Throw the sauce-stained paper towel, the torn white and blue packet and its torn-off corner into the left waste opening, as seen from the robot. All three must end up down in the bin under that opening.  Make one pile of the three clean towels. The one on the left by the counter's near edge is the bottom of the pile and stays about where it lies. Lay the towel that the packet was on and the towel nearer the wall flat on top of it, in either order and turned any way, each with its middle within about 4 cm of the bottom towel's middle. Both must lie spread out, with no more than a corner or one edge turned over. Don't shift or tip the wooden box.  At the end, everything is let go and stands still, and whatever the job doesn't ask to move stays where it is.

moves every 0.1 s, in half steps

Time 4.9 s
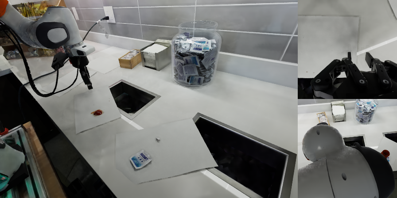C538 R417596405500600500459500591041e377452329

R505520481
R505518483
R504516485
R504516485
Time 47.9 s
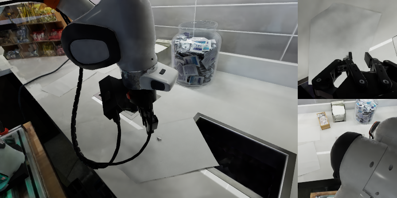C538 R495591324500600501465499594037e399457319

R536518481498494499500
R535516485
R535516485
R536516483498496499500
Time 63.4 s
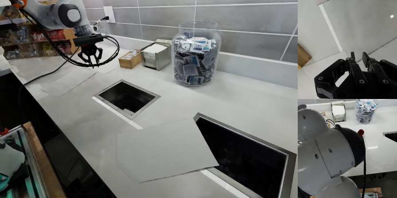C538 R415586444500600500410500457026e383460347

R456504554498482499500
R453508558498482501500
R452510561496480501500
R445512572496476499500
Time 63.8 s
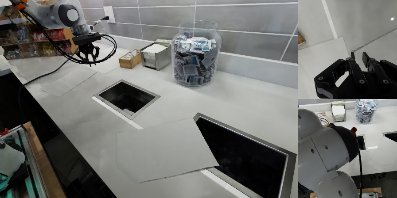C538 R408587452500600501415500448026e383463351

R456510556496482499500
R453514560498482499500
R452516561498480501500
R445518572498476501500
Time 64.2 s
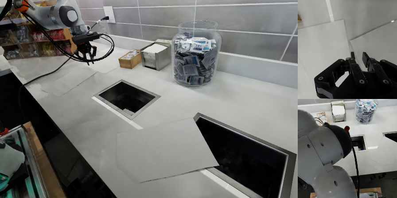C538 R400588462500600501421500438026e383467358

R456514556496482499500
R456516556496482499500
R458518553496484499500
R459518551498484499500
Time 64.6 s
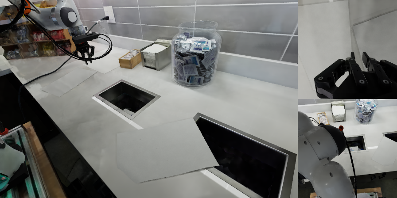C538 R394590470500600501427500432026e383472363

R462516548498484499500
R466516540498486499500
R475512530496490499500
R479510525496492499500
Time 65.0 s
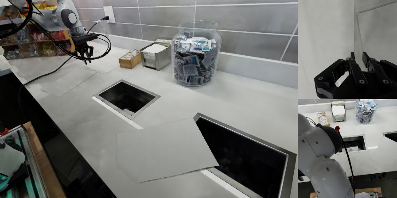C538 R390592475500600501431500427026e382476367

R480508521496492499500
R478506519498494499500
R478508519498494499500
R476508518498494499500
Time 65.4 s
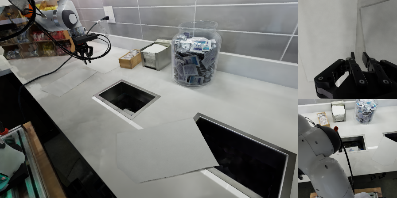C538 R389593478499600501433500426026e382478369

R476508518498492499500
R480506513496494499500
R485504510
R488504505
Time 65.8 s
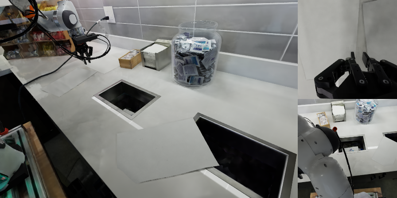C538 R388594479499600501434500425026e382479370

R489502503
R489502503
R489502501
R489502501
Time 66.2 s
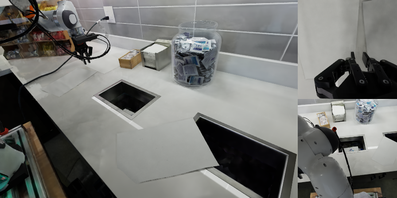C538 R387594480499600500435499424026e382480370

R493502502
hold
R504502501
R506500500
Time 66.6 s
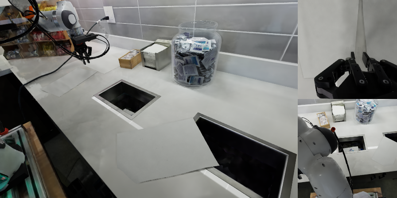C538 R386594480500600499435499424026e381480371

R504500499
hold
hold
hold
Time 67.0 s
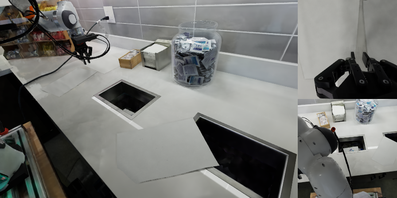C538 R386594480500600499435499424026e381480371

R503512505502502501511
R509526511502502501511
R511536513502502501509
R510542515
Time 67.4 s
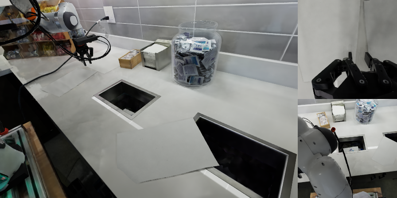C538 R387597480500600498435498424037e382482372

R506536516
R502530515
R502520517506502500500
R500516515506502500500
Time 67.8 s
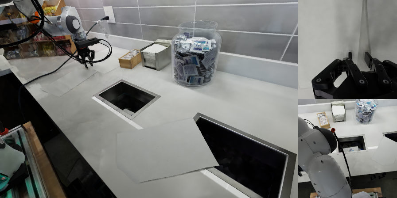C538 R388601480499600497435497424037e382484374

R500512515507502498500
R500512515507502498500
R500512515507502498463
R500512515506502500463
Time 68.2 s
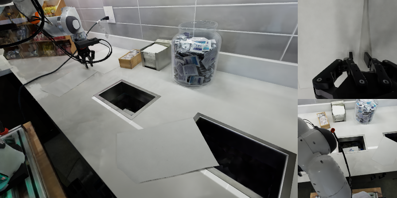C538 R388601480500600497435498424034e382484374

R499512512506502500466
R497512510506502500476
R498514508506502502485
R498512508506502502491
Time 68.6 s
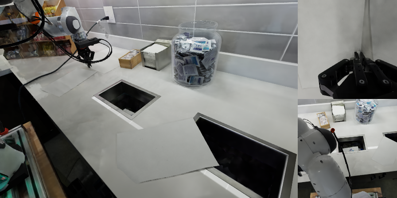C538 R388601481500600498435499424009e382485374

R498512506504504501491
R499512504504502501491
R499512502
R499512502
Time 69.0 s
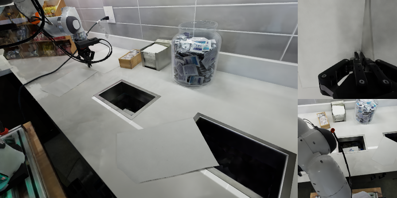C538 R388601482500600499435499424009e382485374

R498512501
R498512499
R498490499
R497470497
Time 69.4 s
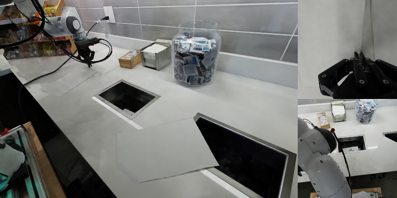C538 R388601482500600499435500424009e382485374

R489432487
R483392479
R484396477
R486416469
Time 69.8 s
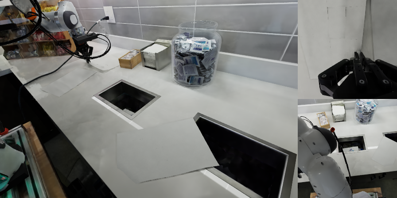C538 R387594484501600503435503424009e381482372

R488446461493502502491
R490470460493504502491
R492480469495504503491
R495484480
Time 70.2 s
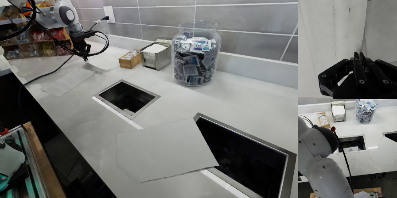C538 R386589481501600501434501424009e380478369

R498488491
R498492499
R499498504
R498502506
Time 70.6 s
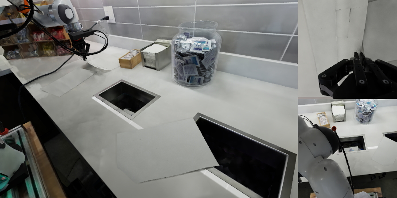C538 R386587479500600500434500425009e380476368

R500502506
R500502506
R500502506
R500502506
R500502506
R500502506
R500502506
R500502506
R500502506
R500502506
R500502506
R500502506
R501502504
R499502504
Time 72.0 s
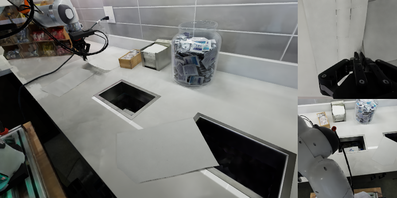C538 R386588479500600500434500425009e380477368

hold
hold
hold
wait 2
R486500475500496500491
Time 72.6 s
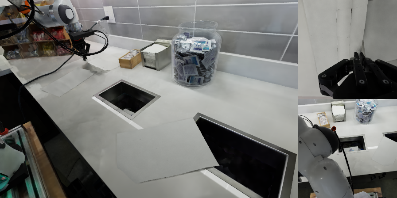C538 R386588480500600500434500425009e380477368

R472500451
R461498425500494500491
R454494404500492500491
R456488397502492499491
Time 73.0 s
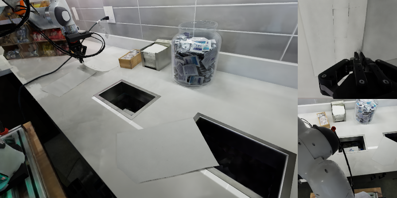C538 R380589474499600498436498423009e379474366

R455484390502492499491
R457484384504494499491
R458486387504494499491
R459488385504494499491
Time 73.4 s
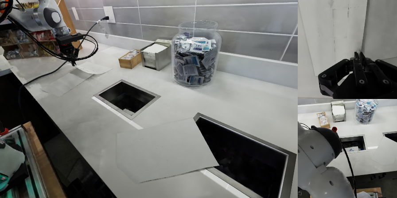C538 R372589462499600498440498420009e376466358

R460492383504494499491
R462494388504494499491
R464500389505496497491
R464506389505496497491
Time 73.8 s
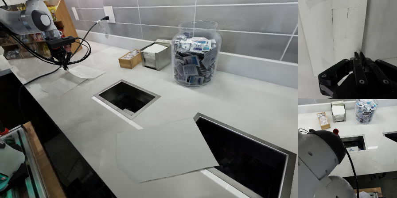C538 R364589450499600498442498418009e373461351

R465510393505498497491
R465518399
R471520411
R476520423506500500491
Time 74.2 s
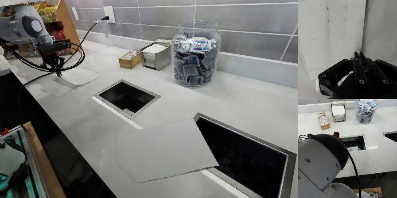C538 R359593439500600497443498418009e370458346

R481516433506500500491
R487512442
R490506452
R491504458
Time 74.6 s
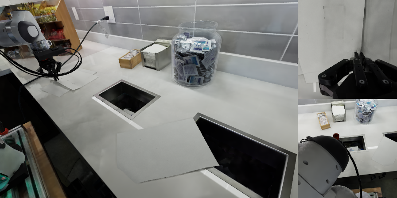C538 R355597433499600498444498418009e369457344

R494502463
R493502465
R495500465
R495500465
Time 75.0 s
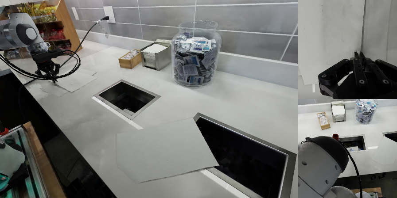C538 R353598431499600498443497418009e368456344

R498498468
R501496473505500497491
R504494478505500497491
R505492481505500497491
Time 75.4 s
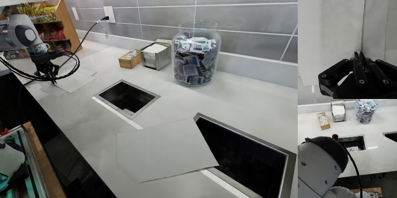C538 R352599429499600498443497418009e368456343

R505490481505500497491
R505490481505500497491
R505492481
R504494485
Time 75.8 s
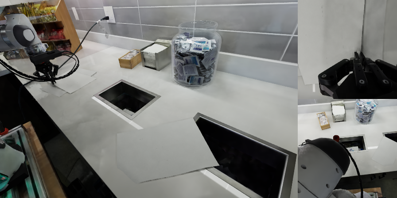C538 R353598427500600499443499418009e367455342

R503496490
hold
hold
R499502504
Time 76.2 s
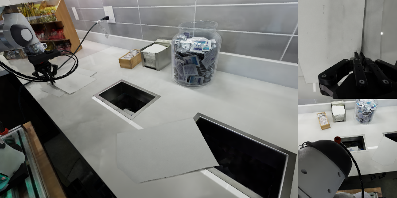C538 R353598426500600500443500418009e367454340

R498504506
R498504506
R498504506
R498504506
R498504506
R498504506
R498504506
R498504506
R498502506
R499502504
hold
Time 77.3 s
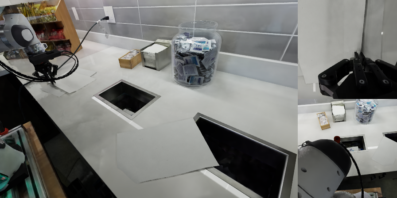C538 R353598427500600500443500418009e367455340

hold
hold
hold
hold
R502498499500500500529
